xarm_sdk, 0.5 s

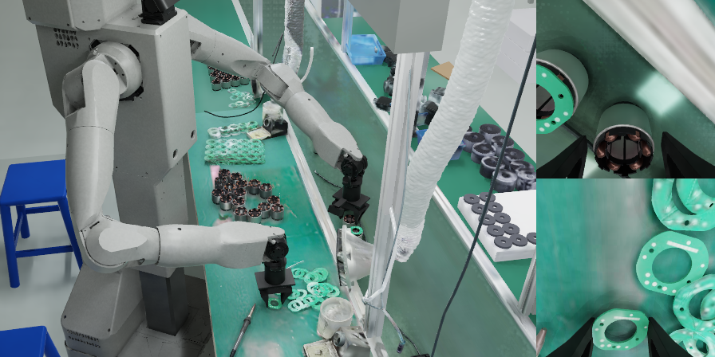R 515 -245 12, -1 -1 -100, 86 50 -1, 41. L 623 185 22, 0 0 -100, -95 31 0, 56. Camera 937 -1452 1307, -28 78 -56, 94 34 0
right.set_servo_cartesian([514.7, -245.0, 12.4, -179.4, 0.2, 120.2])
right.set_gripper_position(388)
left.set_servo_cartesian([622.7, 185.0, 21.8, -179.9, 0.0, -108.1])
left.set_gripper_position(532)

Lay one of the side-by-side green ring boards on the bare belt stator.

right.set_servo_cartesian([514.1, -242.4, 33.5, -179.4, 0.2, 120.3])
right.set_gripper_position(0)
left.set_servo_cartesian([608.4, 181.7, 103.9, -179.7, 0.4, -109.6])
left.set_gripper_position(548)
